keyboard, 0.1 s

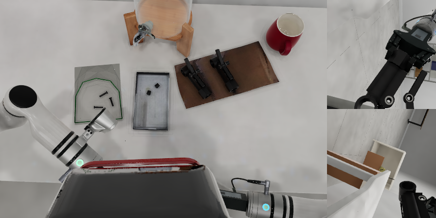R 46 671 12, -98 14 17, -20 -91 -36, 30. L -41 636 -27, 72 35 -60, 35 -93 -12, 9. Camera 796, 0 96 29, 100 0 0

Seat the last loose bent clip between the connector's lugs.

R> x30 L> a3 f2 x9
